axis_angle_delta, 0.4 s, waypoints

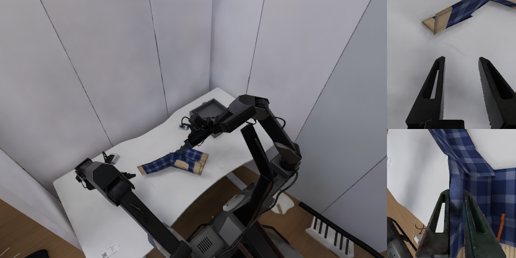R 357 57 143, 27 76 -59, 40 -65 -65, 12. L 400 309 135, 8 -75 -65, -79 -45 43, 34. Camera -181 390 1019, 52 -41 -75, -63 -78 -2

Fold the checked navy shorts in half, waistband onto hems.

right position: 3.3 -5.4 -2.1; rotation: 0.85 0.44 -0.28 6.8; gripper: 0.0
left rotation: 0.79 0.28 0.54 0.1; gripper: 3.4
